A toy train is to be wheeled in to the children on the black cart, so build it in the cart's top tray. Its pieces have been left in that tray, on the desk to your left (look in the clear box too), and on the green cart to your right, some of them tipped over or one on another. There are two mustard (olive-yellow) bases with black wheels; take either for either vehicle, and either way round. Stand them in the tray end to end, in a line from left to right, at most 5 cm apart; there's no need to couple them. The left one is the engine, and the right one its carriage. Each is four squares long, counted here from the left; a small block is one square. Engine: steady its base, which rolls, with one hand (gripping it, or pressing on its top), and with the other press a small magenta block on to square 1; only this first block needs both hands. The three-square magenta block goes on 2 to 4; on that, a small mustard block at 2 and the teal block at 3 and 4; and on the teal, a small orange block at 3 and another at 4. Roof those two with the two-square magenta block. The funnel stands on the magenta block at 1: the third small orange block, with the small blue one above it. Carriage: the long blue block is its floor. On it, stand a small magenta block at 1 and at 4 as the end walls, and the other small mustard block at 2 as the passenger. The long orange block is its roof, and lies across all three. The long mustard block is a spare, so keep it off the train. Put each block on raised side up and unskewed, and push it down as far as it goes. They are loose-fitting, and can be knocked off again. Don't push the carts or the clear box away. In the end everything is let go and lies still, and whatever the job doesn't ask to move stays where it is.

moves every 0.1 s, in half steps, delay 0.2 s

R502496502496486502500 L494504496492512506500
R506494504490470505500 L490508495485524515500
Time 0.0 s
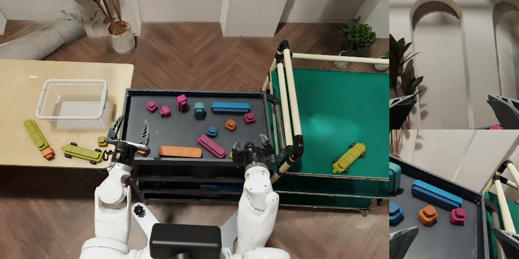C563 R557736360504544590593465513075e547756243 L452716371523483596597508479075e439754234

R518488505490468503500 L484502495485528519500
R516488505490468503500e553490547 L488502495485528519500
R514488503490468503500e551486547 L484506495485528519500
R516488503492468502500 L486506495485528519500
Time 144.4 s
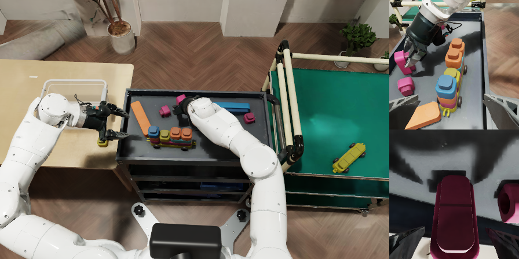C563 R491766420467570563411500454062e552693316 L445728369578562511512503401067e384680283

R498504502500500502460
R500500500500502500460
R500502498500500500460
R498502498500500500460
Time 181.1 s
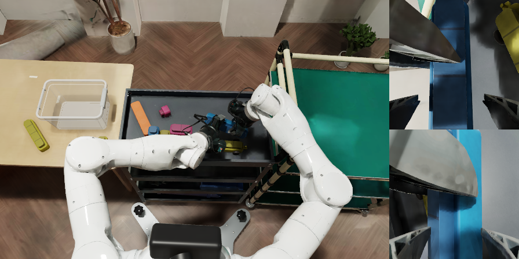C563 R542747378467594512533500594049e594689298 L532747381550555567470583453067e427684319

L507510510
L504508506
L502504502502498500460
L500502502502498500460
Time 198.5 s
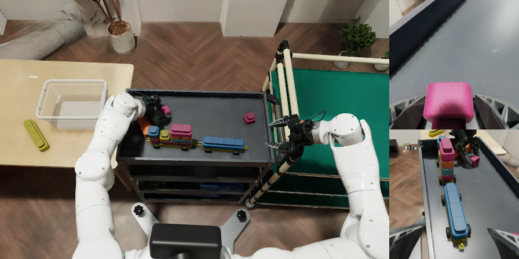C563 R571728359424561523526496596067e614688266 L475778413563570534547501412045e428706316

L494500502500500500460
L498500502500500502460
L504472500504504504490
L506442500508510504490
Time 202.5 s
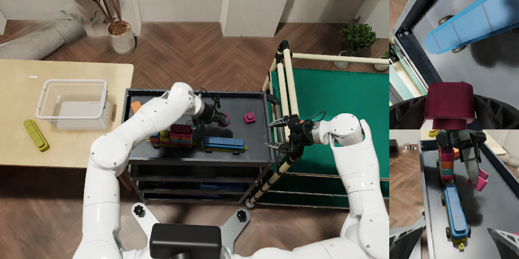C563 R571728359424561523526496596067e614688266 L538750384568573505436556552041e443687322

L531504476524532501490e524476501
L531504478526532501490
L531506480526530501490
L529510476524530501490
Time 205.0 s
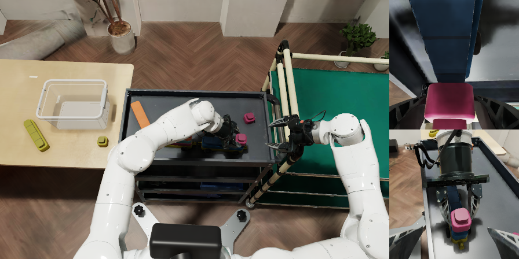C563 R571728359424561523526496596067e614688266 L555761369570571495508499600041e458685321

L500504500
L500510498498502500490
L500516498
L500520498
L500518498
L498516498
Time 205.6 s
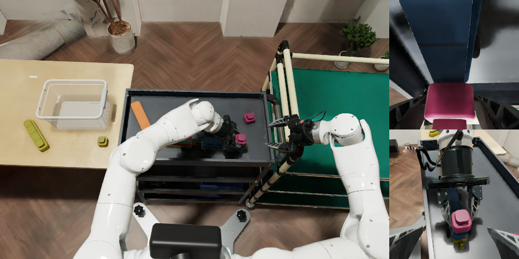C563 R571728359424561523526496596067e614688266 L555763369570571494508500600041e459687321

L498514498
L496516498
L496512498
L498506500
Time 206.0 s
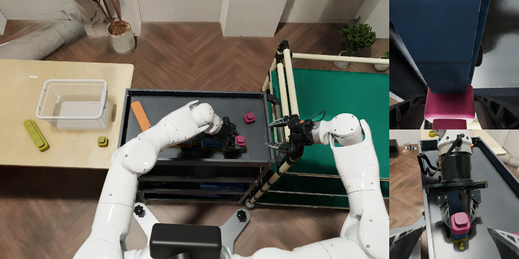C563 R571728359424561523526496596067e614688266 L555766369570571494509500600041e460689321

L498504500
L498504500
L498504498
L498504498
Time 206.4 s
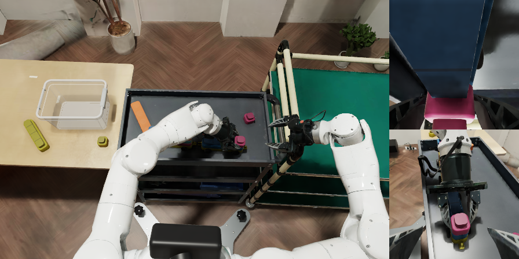C563 R571728359424561523526496596067e614688266 L555766369570571494509500600041e460689321

L498504498
L498504498
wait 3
R497514520496514494500 L498502500500500502517
R494528542493526490500 L498502500500500500517
R490530543493526488500 L500470500500500500513
R490528537493524488500 L504432504
R492520528496518492500 L503424510
R492524532493520490500 L494432508492490498511
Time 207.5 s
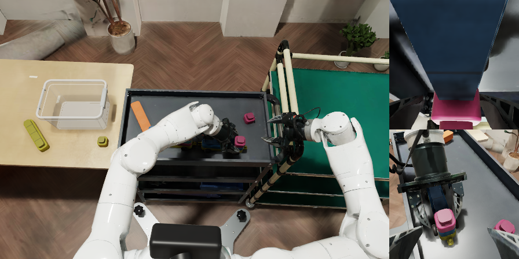C563 R571733367434567533543498590067e614688268 L554765368569572493509501600056e459688321

R492530542491528488500 L492434504482480499511
R487532547493528488500 L486442507478476497506
R488532547493528488500 L480452507476474497500
R488532545491530488500 L472458508474472497500
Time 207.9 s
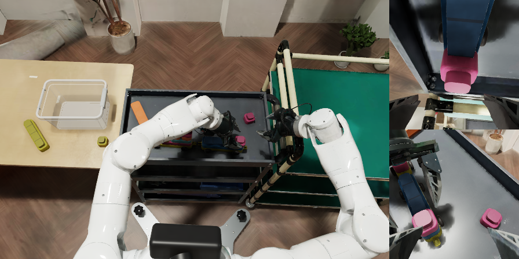C563 R570739376447574541559498581067e612689271 L553753368570571493500510599067e454681322

R488530547493530488500 L472458508474472497500
R488532547493528488500 L466460510476472499500
R490532545491530488500 L464460508476472497500
R492532544491530488500 L462460508474472497500
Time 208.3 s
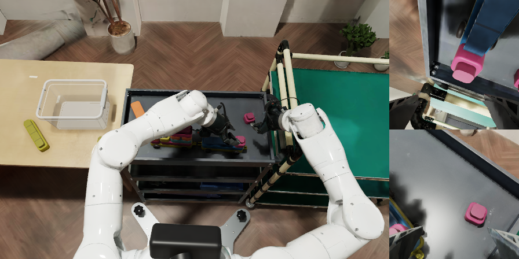C563 R568745386464580548576495565067e608691279 L548746367571570492480530593067e447678322

R492532544493530488500 L458464508474472499500
R494534542493532488500 L458464506476472497500
R494534538491530488500 L458464506476472497500
R502534534491530486500 L454466506474472497500
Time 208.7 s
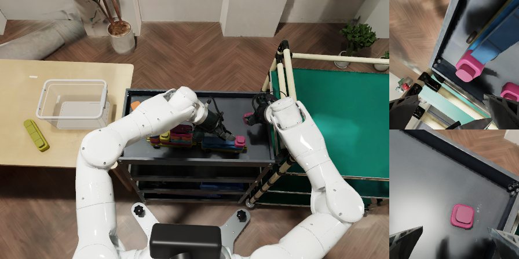C563 R567752396484586549588491546067e601695290 L540740367572569492463548580067e437676321

R504534532493532486500 L454464506474474497500
R503522516496518492500 L452468507476472499500
R500506504e491476511 L452468509476472499500
R506498500e498468504 L450470505474474497500e465464480
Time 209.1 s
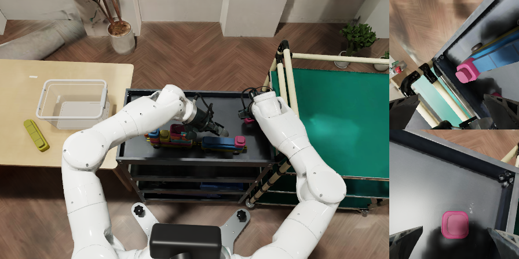C563 R567759402501589546595485527067e592693299 L531735367574567493449562559067e428674318

R506496500 L450472509476472497500e467462478
L452468509478472499500
L452468507476472499500
Re494472506 L448476507476472499500
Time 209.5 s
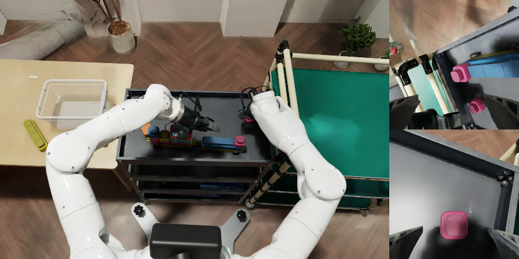C563 R567759403502589546595484526067e591689301 L522732367575566494440572535067e421669315

Re494466506 L448476507476474497500
R502496502 L448478507476474497500
L448480507476472497500
L448482509476472497500
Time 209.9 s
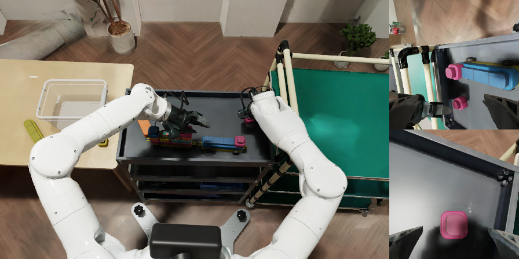C563 R567759402502589546595484526067e591686301 L511729366576564495436577507067e414665310

Re492470506 L446484509474472497500
Re490466507 L450484509478474497500
R506496502 L458486506482480499500e471506480
L468486506486484499500e473512483
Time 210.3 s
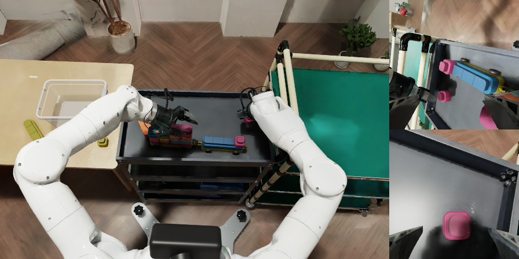C563 R567760402502589546595485526067e590684301 L501728367578563498438576479067e409662306

L482490507492490496500
L484494505494492498500
Re490472507 L484496505492490498500
Re488470507 L482494505492490498500
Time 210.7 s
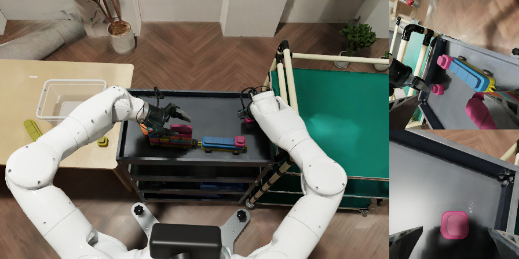C563 R567760402502589546595484526067e590682302 L495727367578562499441573466067e404663303

R504498500 L486492505494492498500
L488490505496494498500
L488492505496494500500e486512493
L488492505496492500500e486514493
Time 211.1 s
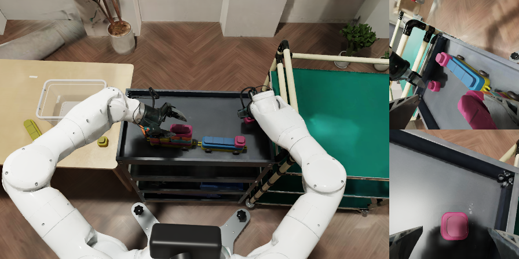C563 R567759403502589546595484526067e589679302 L492727367579562500444571458067e403663302

Re488476505 L490494505496494496500
Re488478505 L494496502
R504498500 L498496504
L500494504
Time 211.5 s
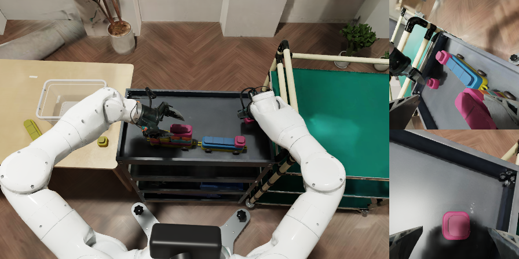C563 R567760402502589546595485526067e588677303 L490727367579562500445570454067e401665300

L500494504
L500494504
L500494502
L500496502
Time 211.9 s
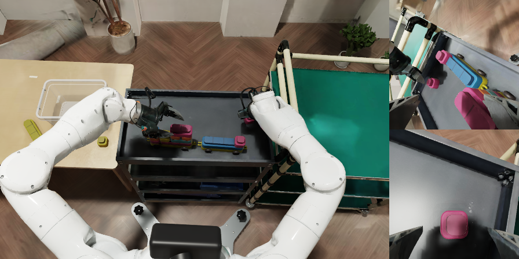C563 R567760402502589546595484526067e588677303 L490727367579561500446570454067e401665300

hold
hold
hold
hold
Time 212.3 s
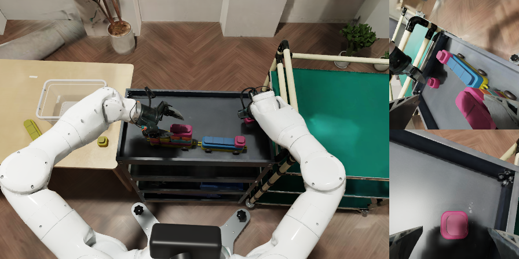C563 R567760402502589546595484526067e588677303 L490726367579561501446570454067e401665300

R502528506 L482500501490490501500
R505558512 L466500502480482499500
R510566507 L464502502482484499500
R512558507 L458502502482480499500
R512558507 L448504501476476497500
R512548501 L444502501472474498500e471518474
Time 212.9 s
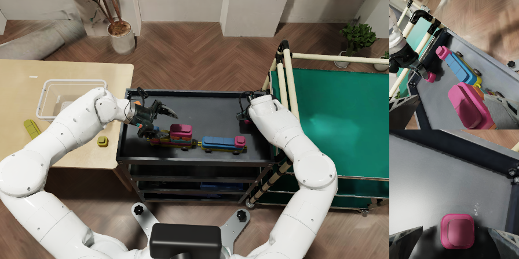C563 R567769405501589546595485527067e585681305 L484726368579561502452564440067e398665298

R510530501 L444502503472472498500e473520475
R506512504498500498460 L444504501474474495500
R504506500498500498460 L440508501472474498500
R500472496500494500460 L444502505474474497500
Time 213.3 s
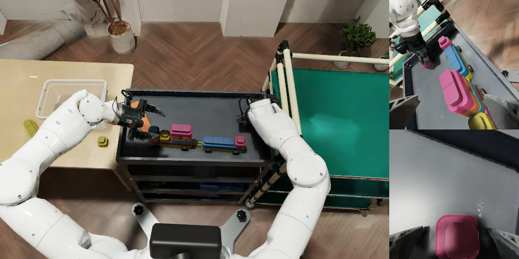C563 R568776406501589546595485527060e583685307 L473727368580560505466551421067e393667293

R496444492500490500460 L446502503476474497500
R500452498500494500460 L466502502484484499500
R479468487500480500460 L464502502484484499500
R465470474500466498490 L454502500476478499500
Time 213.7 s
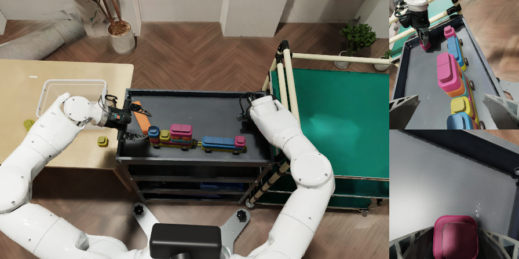C563 R568770405499589545594485531043e584681306 L463727368579560508482535408067e390668289

R454466470502462498490 L444504501474474497500
R448470465500464500490 L448502503476476497500e485518481
R469484476500478500490 L466502502484484499500e489516489
R467484478500478500490 L466506500484484499500
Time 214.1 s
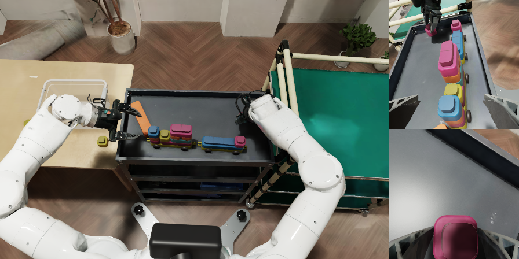C563 R559764400489589544584485552043e587675303 L454728369579561510497519402067e388669286

R454482466500470498490 L458508498478480497500
R463482476502476500490 L464504502484484497500
R462484472500476500490 L484502501494494500500
R456484464500472498490
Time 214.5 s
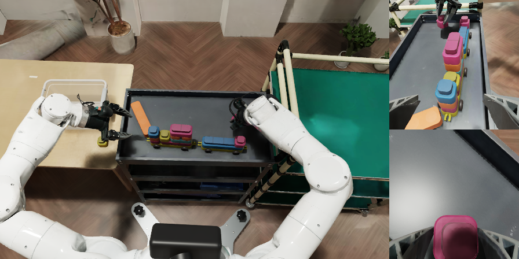C563 R550760394481589541573485567043e589671301 L446728369578561511510506401067e386671284

R459484474500476500490
R460488472500476500490
R452486467500470498490e506496494
R460488472500476500490e506500496
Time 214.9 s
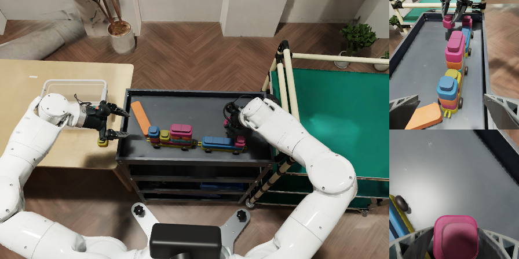C563 R541757388474589537559485579043e589668299 L445728369578561512512504401067e386671284

R461490474502476502490
R454492466502470500490
R463494474500478498490
R469500478500480498490
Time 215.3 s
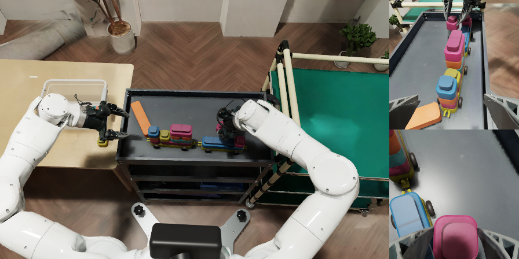C563 R532755381466589531542484589043e590666299 L445728369578562512512504401067e386671284

R471504478500478500490
R473504479500478500490
R481502487502484498490
R485504489502486498490e500510504
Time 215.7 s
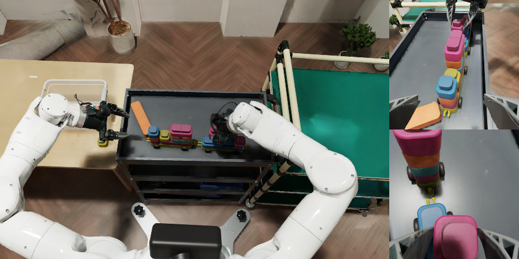C563 R525755376462589525526484595043e588665300 L445728369578562512512504401067e386671284

R487508491500486500490e500512504
R488510493500490502490
R494508496500492500490
R494508494500492498490
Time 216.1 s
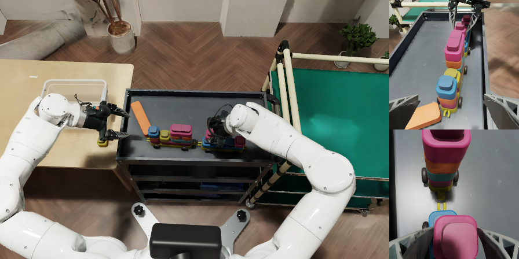C563 R521756374460589522516484597043e588666300 L445728369578562512512504401067e386671284

R494508494500492498490
R494508494500490500490
R496508496500492500490
R500506498
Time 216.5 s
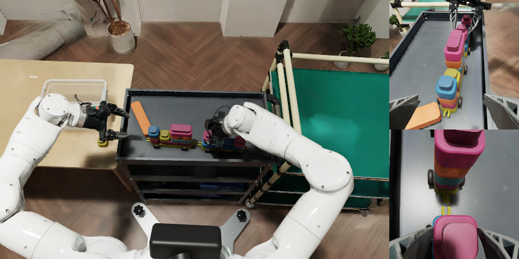C563 R519756372459589519509484598043e587666301 L445728369578562512512504401067e386671284

R502504500
R502504502
R502504500
R502502500
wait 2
R500506500502502498490
R498510500
R498516498
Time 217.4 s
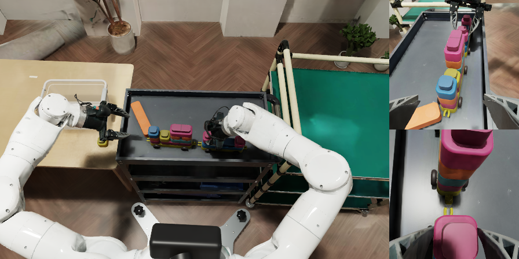C563 R519757372458589518507483598043e586666302 L445728369578562512512504401067e386671284

R498518500
R500516502
R500508502
R500506502
